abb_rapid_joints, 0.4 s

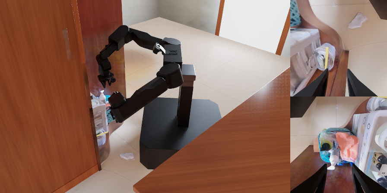R joints -100 13 116 -76 -48 69 31, 568 -63 352, -1 -2 -100, 69 72 -2, 44. L joints 73 -43 -103 107 22 -52 -45, 469 175 229, 20 -6 -98, -71 68 -18, 33. Torso joints 300. Base. Camera 169 1504 1344, 6 -82 -56, -100 -8 0
T_ROB_R: MoveAbsJ [-100.0,13.5,115.5,-75.9,-47.8,68.7,30.6], vmax, fine, tool0;
T_ROB_R: g_MoveTo 43.5;
T_ROB_L: MoveAbsJ [73.3,-42.9,-102.7,107.1,22.3,-51.8,-45.4], vmax, fine, tool0;
T_ROB_L: g_MoveTo 32.8;
Set_torso [300.0];
Set_base [0.0,0.0,0.0];

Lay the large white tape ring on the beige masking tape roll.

T_ROB_R: MoveAbsJ [-100.0,15.4,114.8,-78.0,-48.3,69.0,31.7], vmax, fine, tool0;
T_ROB_R: g_MoveTo 45.0;
T_ROB_L: g_MoveTo 34.1;
